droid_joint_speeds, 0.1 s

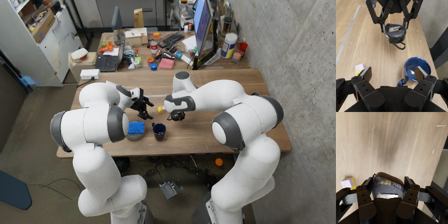R joints 18 9 4 -131 -1 139 58, 491 -51 157, 0 0 -100, -99 -17 0, 60. L joints 14 9 -13 -132 -55 124 85, 499 112 186, -1 -71 -71, -100 1 0, 85. Camera -185 45 1152, 57 -2 -82, -5 -100 -1

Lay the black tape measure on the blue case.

[0.04, 0.01, 0.00, 0.03, 0.00, 0.01, 0.13, 0.77, -0.04, -0.02, -0.03, -0.02, -0.04, 0.04, -0.02, 0.00]
